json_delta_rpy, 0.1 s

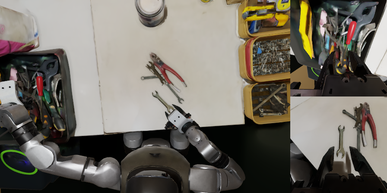R 158 -58 44, 50 53 -69, 73 -68 0, 37. L 213 474 170, 15 23 -96, 18 -96 -20, 32. Camera 292 -7 874, -9 6 -99, 0 -100 -6

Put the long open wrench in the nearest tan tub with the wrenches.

{"right": {"position": {"x": 3.2, "y": 4.8, "z": -4.0}, "rotation": {"roll": -1.2, "pitch": 1.5, "yaw": -1.8}, "grip": 0.32}, "left": {"grip": 0.39}}
